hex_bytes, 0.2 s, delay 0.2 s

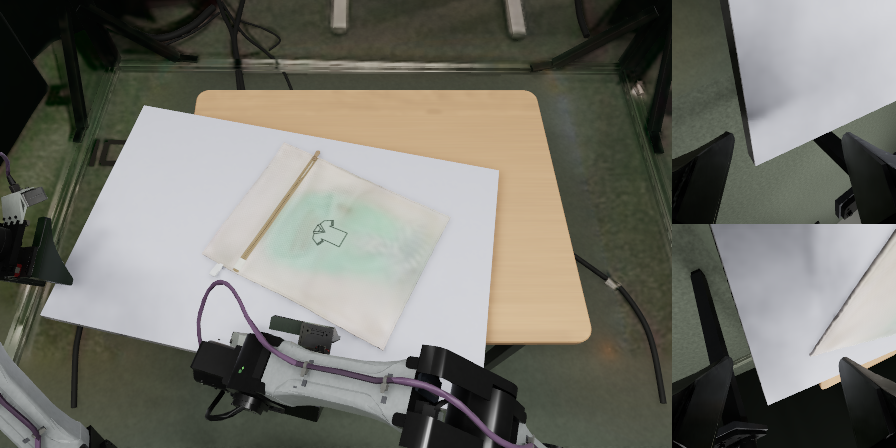R -11 833 169, 21 91 36, 19 -40 90, 87. L -494 835 319, 55 83 12, 83 -53 -17, 87. Camera 893, 1 89 45, 100 -1 0

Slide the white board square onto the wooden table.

7F582D85680E7FF7E60007DC83985D7FB7FE7FF000
